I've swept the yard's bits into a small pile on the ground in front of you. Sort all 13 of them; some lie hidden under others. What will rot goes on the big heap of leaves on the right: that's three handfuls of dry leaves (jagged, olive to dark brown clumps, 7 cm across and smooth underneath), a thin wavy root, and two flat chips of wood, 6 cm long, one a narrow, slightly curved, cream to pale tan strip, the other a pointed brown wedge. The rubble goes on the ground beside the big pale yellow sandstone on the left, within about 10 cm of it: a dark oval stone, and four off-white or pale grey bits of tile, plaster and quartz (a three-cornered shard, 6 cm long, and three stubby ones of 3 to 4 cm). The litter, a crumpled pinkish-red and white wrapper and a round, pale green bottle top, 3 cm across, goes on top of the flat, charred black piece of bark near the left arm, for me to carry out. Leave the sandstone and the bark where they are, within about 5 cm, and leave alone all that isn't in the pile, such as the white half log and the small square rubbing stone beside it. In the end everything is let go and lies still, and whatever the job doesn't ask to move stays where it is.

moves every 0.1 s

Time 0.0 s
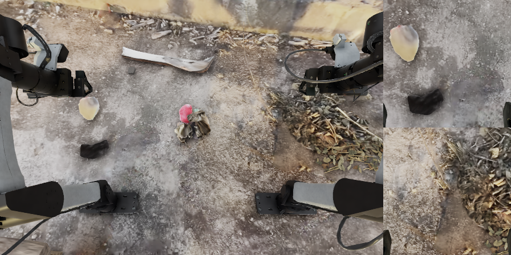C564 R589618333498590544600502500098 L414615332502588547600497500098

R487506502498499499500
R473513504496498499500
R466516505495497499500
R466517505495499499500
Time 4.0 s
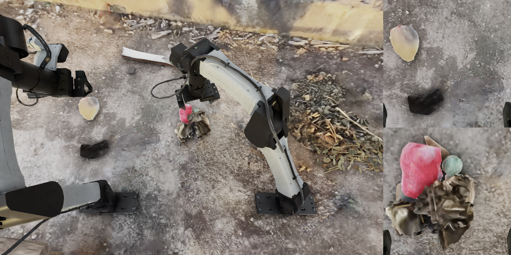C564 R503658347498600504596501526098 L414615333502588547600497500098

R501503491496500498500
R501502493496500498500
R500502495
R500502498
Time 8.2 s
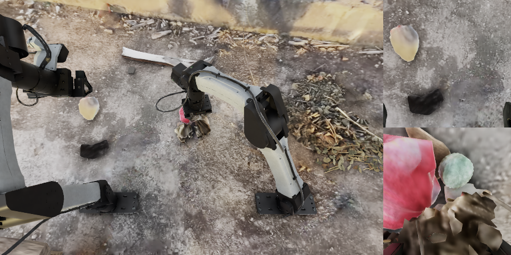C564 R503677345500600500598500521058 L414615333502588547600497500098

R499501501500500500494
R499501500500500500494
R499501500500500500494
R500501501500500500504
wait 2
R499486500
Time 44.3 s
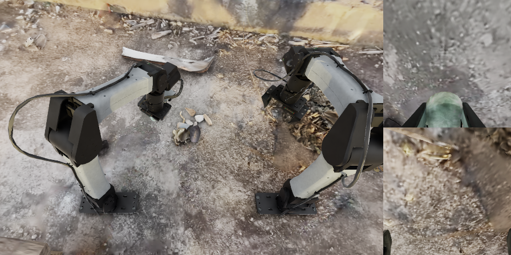C564 R576661338498600496573499432098 L460668339480598506585521451029

R458497494503505500500 L473492487499516492500
R458497494503505500500 L473492487499516492500
R458497494503505500500 L472493486498517492500
R458498494503504500500 L472494486498517492500
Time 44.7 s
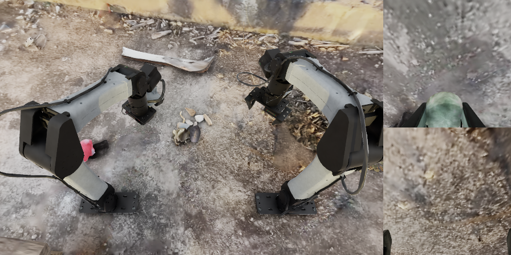C564 R563661337499600497573499432098 L449666335482598505579517441029

R458499494503504500500 L472494485498517492500
R458499495502505500500 L472495485499517492500
R459500496502505500500 L473495485499517492500
R458501498502505500500 L473496485499518492500
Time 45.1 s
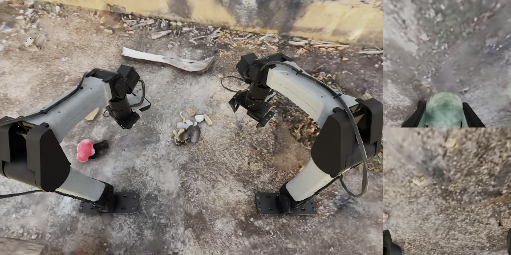C564 R547662334499600498573499432098 L435665329486599503569512429029

R457500499502504500500 L473496484499518491500
R458500500502504500500 L474497483499518492500
R457499500502504500500 L474496483499519492500
R457500498502504500500 L474497482499519492500
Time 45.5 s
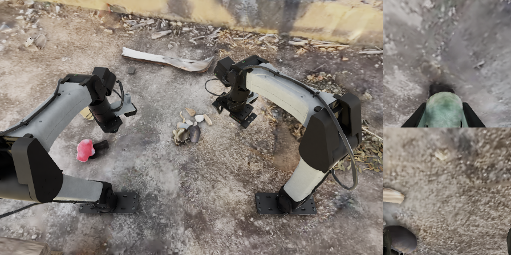C564 R533663333499600498573499432098 L423664325489599501559508420029

R458500497501504500500 L475497482499519492500
R458500497501504500500 L475500481499519492500
R459500497501504500500 L476503481499520491500
R460500495500504499500 L477505481499520491500
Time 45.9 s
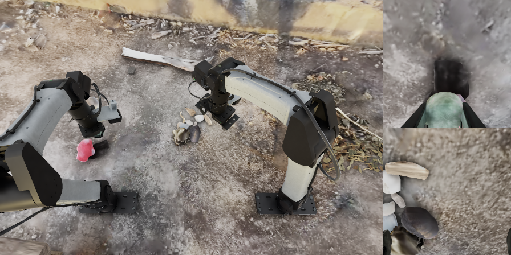C564 R518664332498600500573501432098 L411664320492600499548503413029

R460501493500503499500 L484516485500519491500
R460501493500503498500 L492525489501519492500
R462501492500503498500 L497531494502517492500
R465501493499503498500 L501529501504512493500
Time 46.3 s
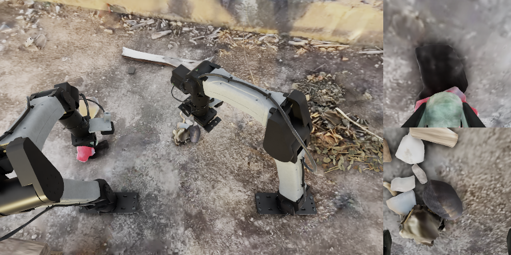C564 R503665331497600500573502432098 L405671314496600494535495406029

R470500493499503498500 L503525506506508494500
R476500494499503497500 L507521508506505495500
R482500493499503497500 L507517507506502495500
R486500493499502497500 L507514507505501495500
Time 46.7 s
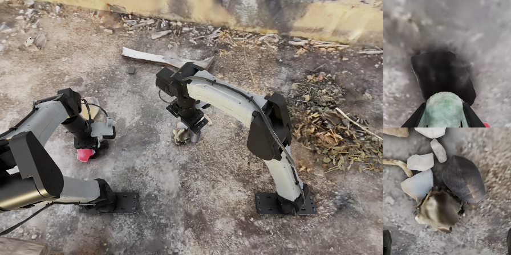C564 R494665330497600500572502431098 L404677314496600495530496405029

R493500494499502497500 L507511505505500495500
R494500495499501497500 L508508504504500495500
R495500495499501497500 L508507503504500495500
R494501495 L508507502504500495500
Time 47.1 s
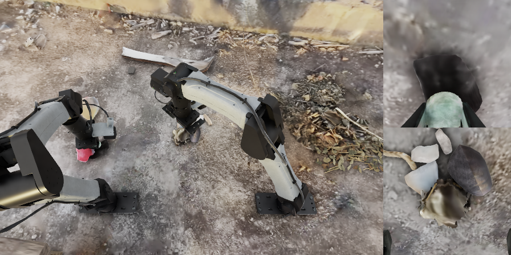C564 R490665330498600500571502430098 L404679315496600496529497404029

R494501494 L509508501503500495500
R494501494 L509508501503499495500
R494500495 L508507502503499495500
R497500496 L508506501503499495500
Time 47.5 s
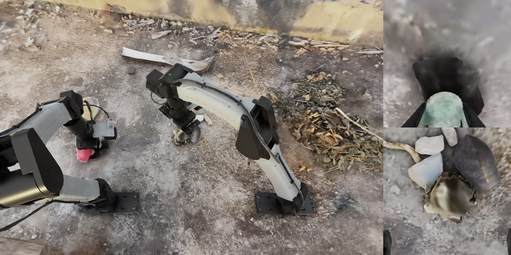C564 R487666329498600500571501430098 L404680315496600496529498404029

R500501496 L509505501503499495500
R502501496 L509504500503499495500
R502500497 L509503500503499495500
R502500497 L509503500503499495500
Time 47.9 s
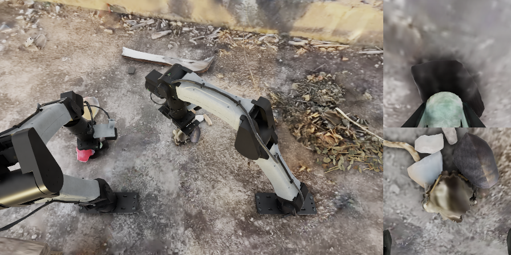C564 R487666329498600499571501430098 L405681315497600496529497404029

R501500497 L507501501503499495500
R501501497 L505499502503500497500
L502498503
L501498501
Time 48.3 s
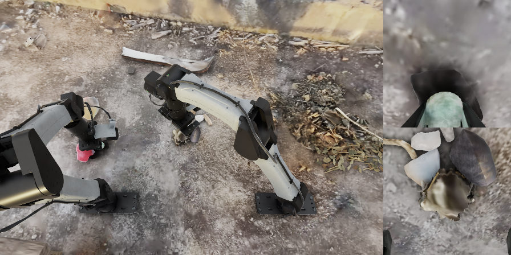C564 R487666328499600499571500430098 L406682316500600499529499404029

R502500501
R501500501
hold
hold
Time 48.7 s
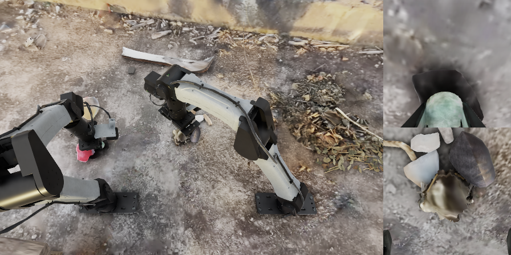C564 R487666328500600499571499430098 L406681316500600499529499404029

hold
R500511500501502500500 L499500499499500500516
R499521499501504500500 L499500499499500500516
R499535499501505500500 L499497499499500500511
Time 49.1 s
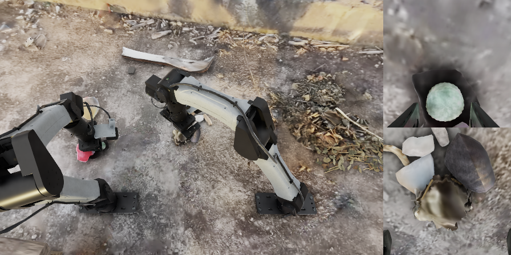C564 R488671327503600498569496428098 L406681316500600499530499404043

R496538500502505501500 L500494499
R492531503504505504500 L500492500
R491522505505503505500 L499477501
R491515505504502505500 L499465503
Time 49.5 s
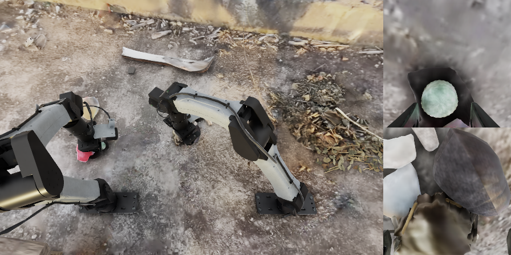C564 R489683327505600498566495425098 L406679315501600498530498404043

R492510505504501504500 L499459504
R494505504503500504500 L500470500
R497503501502500502500 L501477495
R498502500 L502481494497500499500
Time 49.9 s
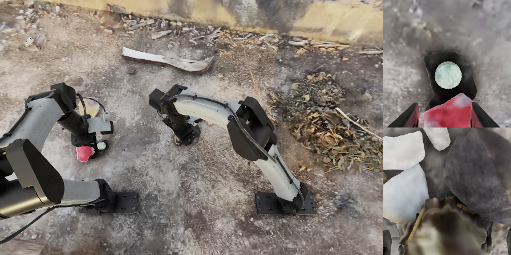C564 R487685328502600500566498425098 L406670316500600500530499404043

L501478497
L500479499
L500481500
L500487500
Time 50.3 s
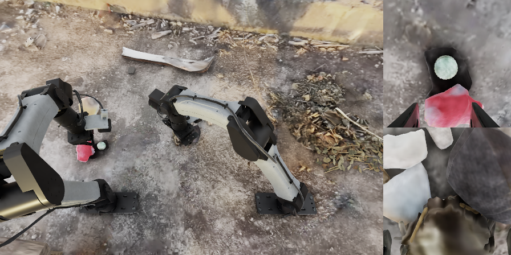C564 R487685328502600500566499425098 L406666316501600499530499404043

R500499499500500501494 L500488500
R500498500500500501494 L500488500
R500497500500500501488 L500486501
R500496500500500501488 L499484502
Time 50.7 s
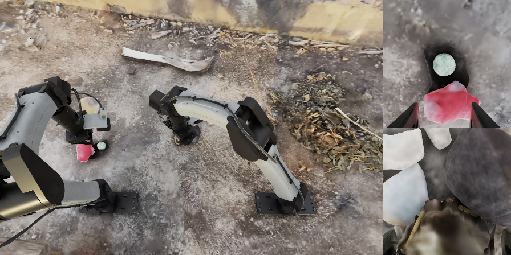C564 R487686328502600500566499425085 L406663316501600498530498404043

R500496500500500501488 L499487501
R500496500500500501488 L499490501
R500496500500500501488 L500493501
R499496500500500501488 L500494502
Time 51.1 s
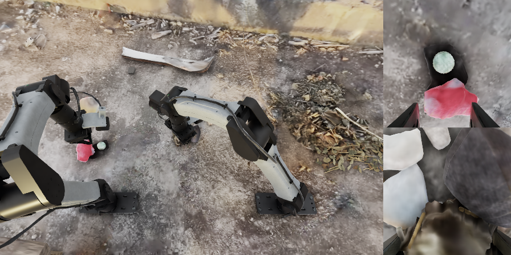C564 R487686328502600500566499425070 L406662315501600498530498405043

R499496500500500501488 L500494502
R499496500500500501488 L500495502
R499497500500500501488 L500497501
R500497500500500501488
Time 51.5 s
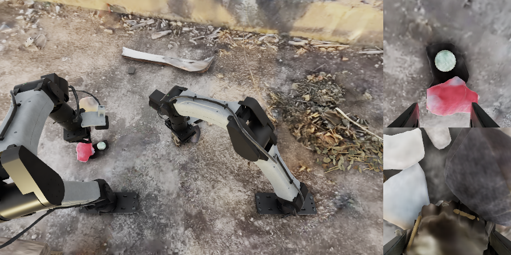C564 R487685328502600500566499425065 L406660316501600499530499405043

R500498500500500501494
R500499500500500500494
R500501500500500500494
R500501500500500500504
hold
R501486500
R501471500
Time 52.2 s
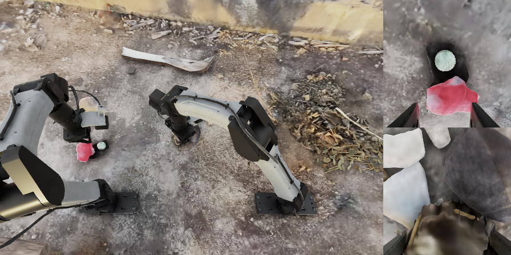C564 R487684327502600500566499425065 L406660316501600499530498405043

R501462501
R511457501500499500500
R525459499499498499500
R533465496499496498500
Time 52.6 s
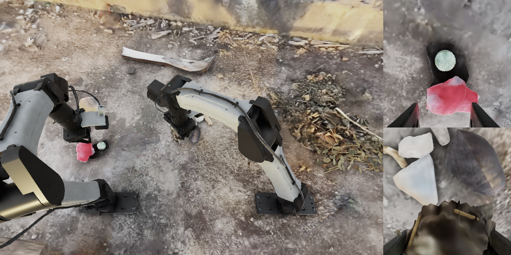C564 R488671328499600502567502426065 L406660316501600499530498405043

R542477498499495498500
R547490499498493497500
R548499500498492497500
R544501503499491499500 L502500501
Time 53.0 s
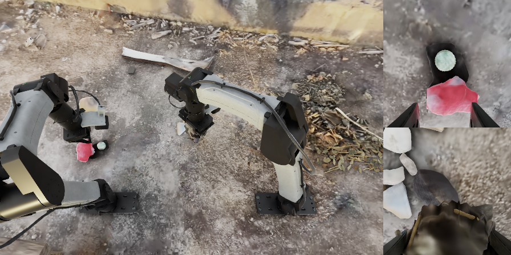C564 R504666326502600499570498428065 L406660316501600499530498405043

R542500504501490501500 L504500501500498500500
R540498505501490502500 L506500501
R539497505502490502500 L514501502500494500500
R539498506502490501500 L522501503500492500500
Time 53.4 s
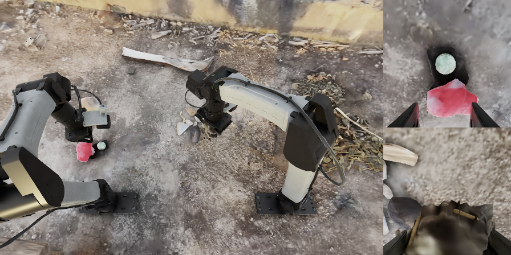C564 R519665326501600499574499433065 L408660316501600499531499405043

R539500504501489501500 L526502503500489500500
R541500504501489500500 L528504502499487500500
R542500504501489500500 L527505501499485500500
R541500504501489500500 L527506501498484500500
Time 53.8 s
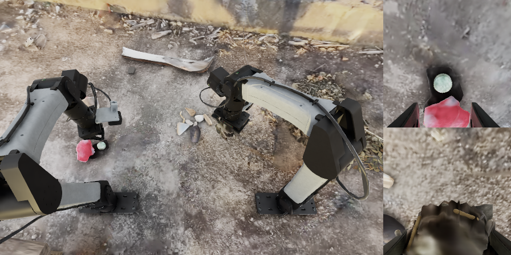C564 R533665326501600499578499438065 L418660318500600500537500407043

R542500504501489500500 L527506501498483500505
R542501504501488500500 L527507501498483500505
R542501503500488500500 L527507502498483500500
R542501503500488500500 L527508503498483500500
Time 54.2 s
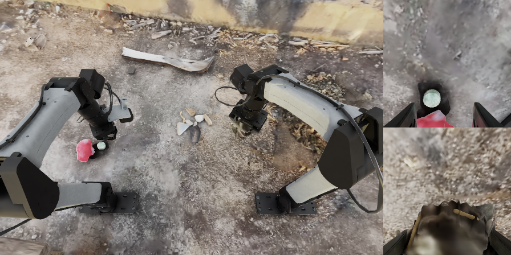C564 R547664327500600500582500443065 L427660319501600500548500412048

R543500503500488500500 L527508504499483501500
R542501502500488500500 L527507506499483501500
R542500501500487500500 L527506507500483501505
R542501501500487500500 L527506509500483501505
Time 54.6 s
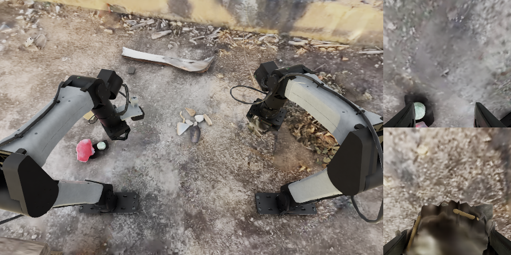C564 R562663327500600501586500449065 L436661319500600499557499418051

R542501501499487500500 L527506509500484501500
R543501500499487500500 L528505509500484501500
R543501499499487500500 L528505509501484501500
R542501498498487500500 L528506509501484501500
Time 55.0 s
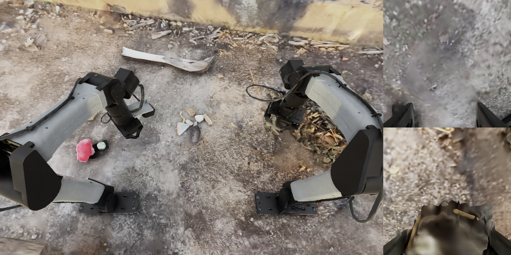C564 R575663328500600501589501454065 L445661320500600499565499424052

R542501498498486500500 L528506509501483501505
R542501499498486500500 L528506509500483501505
R542500500499486500500 L528506509500484501500
R542500501499486500500 L528506508500484501500
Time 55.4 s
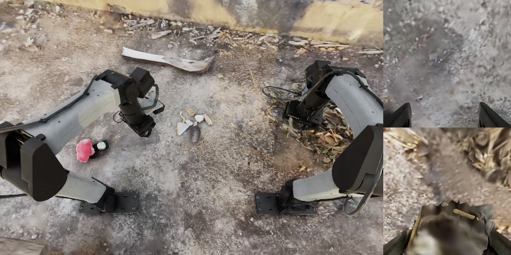C564 R591663326500600500592500461065 L455661322500600499575499433057

R543499504499486500500 L528507508500484501500
R544499506499487500500 L528507507500485501500
R545501506498487501500 L529508508501485501505
R545502504498487501500 L529507507501485501505
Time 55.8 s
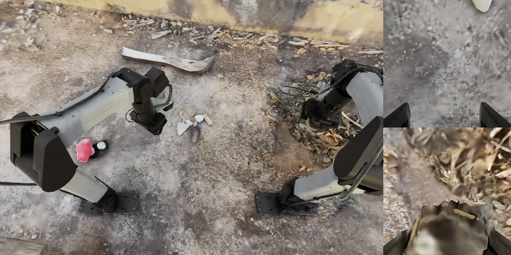C564 R606662326500600501595500468065 L464662323500600499582499442060

R544502503498487501500 L529507507500485501500
R544502503498487501500 L529508508500485501500
R545502503498487501500 L529508507500485501500
R545502503498487500500 L528509506500485502500
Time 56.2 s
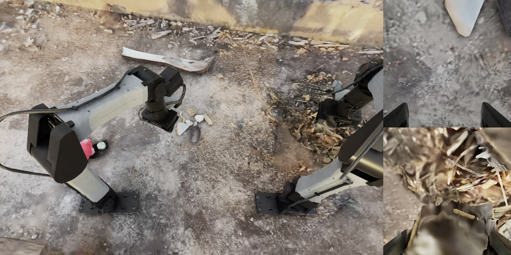C564 R618661327500600501597500475065 L473662325501600500587499451061

R546503502498487501500 L528509505500485502500
R546503502498487501500 L528509505499485502500
R546504502498488501500 L527509505499485502500
R543513501498489501500 L527509504499485503500
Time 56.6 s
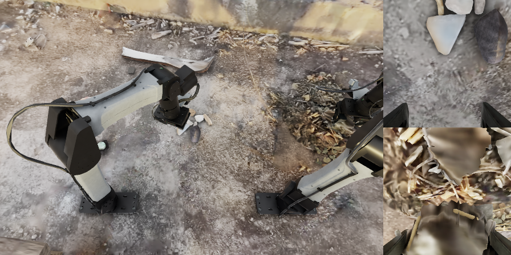C564 R635660327501600501599499484065 L484662327502600501593498462061

R539520500498491502500 L526510503499485503500
R535525500497492502500 L524510502498486503500
R527520503498494501500 L514511501498489504500
R519521505500495500500 L512510501498490504500
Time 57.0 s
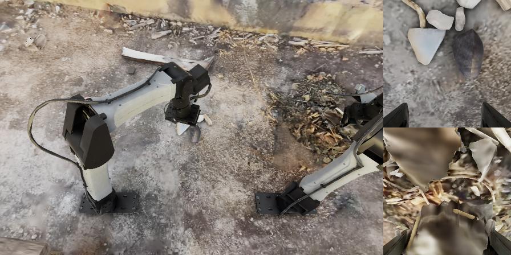C564 R644665326499600499599501489065 L492662329503600501596498472061

R513522505500496500500 L511510501498491504500
R511525504 L513510501499491504500
R508527501 L510511500499493504500
R506526500498499502500 L508512499498493504500
